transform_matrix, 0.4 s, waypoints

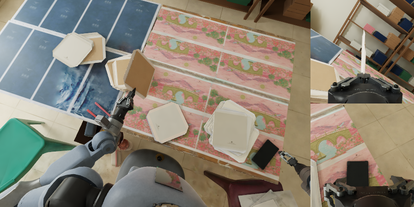R 343 -607 126, 38 -19 -91, -45 -89 0, 102. L 420 244 231, 98 -10 -17, 1 -85 52, 2. Camera 163 57 994, 27 8 -96, 31 -95 1
right matrix: 0.810 -0.447 0.380 0.343 -0.405 -0.895 -0.189 -0.607 0.425 -0.001 -0.905 0.126; gripper: 0.102
left matrix: 0.195 0.007 0.981 0.420 0.515 -0.852 -0.096 0.244 0.835 0.524 -0.170 0.231; gripper: 0.002

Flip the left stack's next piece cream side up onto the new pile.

right gripper: 0.103
left matrix: 0.221 -0.271 0.937 0.387 0.126 -0.945 -0.302 0.204 0.967 0.185 -0.175 0.249; gripper: 0.000
